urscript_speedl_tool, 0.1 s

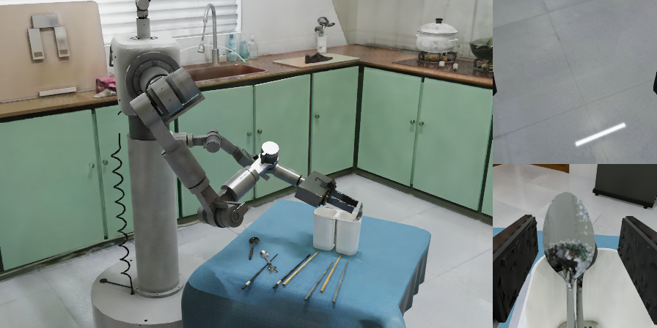R 344 769 1710, 87 30 -40, -41 -2 -91, 46. L 76 948 2474, 71 66 24, 29 4 -96, 94. Base. Camera 930, 0 34 94, 100 0 0

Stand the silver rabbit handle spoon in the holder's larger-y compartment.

speedl(in_tool([0.095, 0.020, -0.154, 0.11, -0.01, -0.30]), a=5) # right
rq_move(132) # right
speedl(in_tool([0.000, 0.000, 0.000, 0.00, 0.00, 0.00]), a=5) # left
rq_move(1) # left
set_base([0.000, 0.000, 0.01])
